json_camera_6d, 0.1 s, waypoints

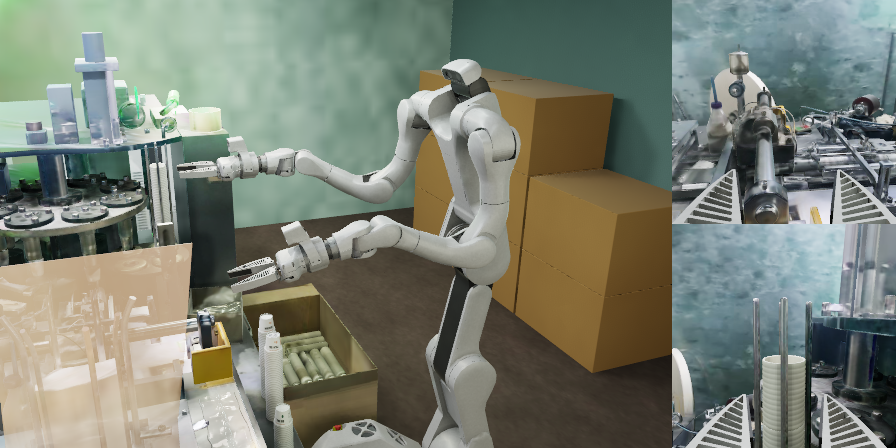R -485 -167 2037, -94 12 -32, -34 -38 86, 58. L -251 141 1607, -94 31 -14, -24 -33 91, 76. Base. Camera 1132, 0 -94 -34
{"right": {"position": [-0.485, -0.167, 2.037], "rotation": [0.016, -0.916, -0.400, -0.344, -0.380, 0.858], "gripper": 0.058}, "left": {"position": [-0.251, 0.141, 1.607], "rotation": [-0.239, -0.891, -0.385, -0.242, -0.330, 0.913], "gripper": 0.076}, "base": [0.000, 0.000, 0.000]}

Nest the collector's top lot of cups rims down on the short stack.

{"right": {"position": [-0.504, -0.168, 2.033], "rotation": [0.016, -0.916, -0.400, -0.344, -0.380, 0.858], "gripper": 0.057}, "left": {"position": [-0.251, 0.141, 1.607], "rotation": [-0.245, -0.885, -0.397, -0.251, -0.338, 0.907], "gripper": 0.076}, "base": [-0.001, 0.000, 0.000]}
